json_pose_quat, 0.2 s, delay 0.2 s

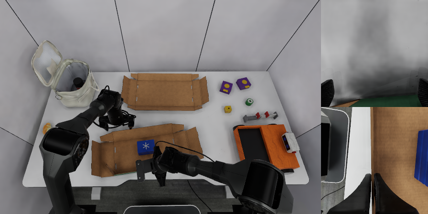R 174 38 50, 9 23 -97, 98 14 12, 3. L 358 202 38, -11 3 -99, 3 -100 -3, 98. Camera 10 19 856, 49 -1 -87, -1 -100 0
{"right": {"position": [0.174, 0.038, 0.050], "rotation": [0.043, -0.644, -0.755, -0.117], "gripper": 0.003}, "left": {"position": [0.358, 0.202, 0.038], "rotation": [0.014, -0.998, -0.016, 0.056], "gripper": 0.098}}

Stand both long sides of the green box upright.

{"right": {"position": [0.158, 0.025, 0.029], "rotation": [0.041, -0.645, -0.759, -0.078], "gripper": 0.000}, "left": {"position": [0.305, 0.196, 0.041], "rotation": [0.000, -0.987, -0.139, 0.086], "gripper": 0.099}}
